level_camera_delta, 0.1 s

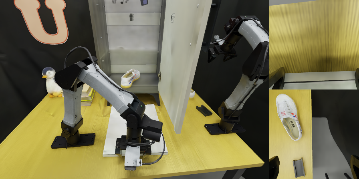R 511 244 803, -3 88 48, 100 -2 10, 98. L -12 532 359, -5 100 2, -100 -5 -1, 96. Camera 550, 0 49 87, 100 1 0

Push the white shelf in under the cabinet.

R500500500500500500500 L503495543507501497501
